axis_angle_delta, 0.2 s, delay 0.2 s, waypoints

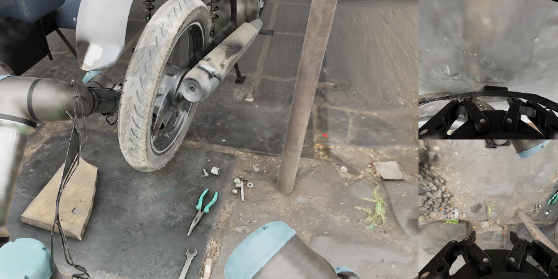R 369 -477 426, 49 -2 -87, 2 100 -1, 87. L 787 414 40, 12 -71 -69, 99 16 0, 78. Camera -334 -100 928, 76 18 -63, 23 -97 0

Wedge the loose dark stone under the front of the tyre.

left position: 3.1 -4.8 -2.1; rotation: -0.37 -0.09 -0.92 3.5; gripper: 3.8
